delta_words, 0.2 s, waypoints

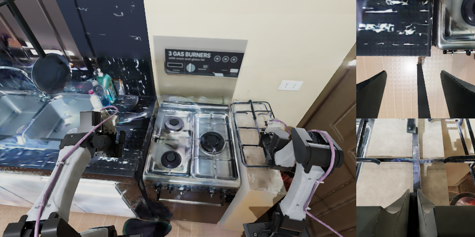R 421 788 587, 8 29 95, 100 -5 -6, 10. L -283 632 400, 5 82 57, 100 1 -10, 75. Camera 821, -2 74 68, 100 3 0

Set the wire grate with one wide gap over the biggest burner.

R right 2 up 48 away 3 tipaway 3 tipright 1 close 10 L right 0 tipaway 0 open 1
